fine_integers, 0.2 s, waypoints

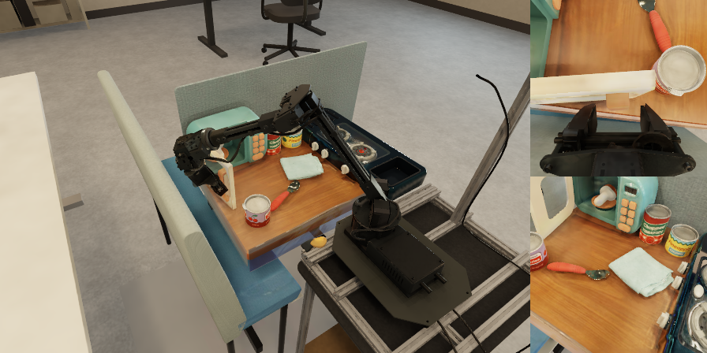R 299 243 93, 5 -42 -91, -99 -11 0, 48. Camera -306 438 664, 66 -37 -66, -49 -87 0
29862,24312,9292,21012,-18752,4699,4772

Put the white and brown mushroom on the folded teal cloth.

30138,24170,11247,21521,-18183,4825,4826
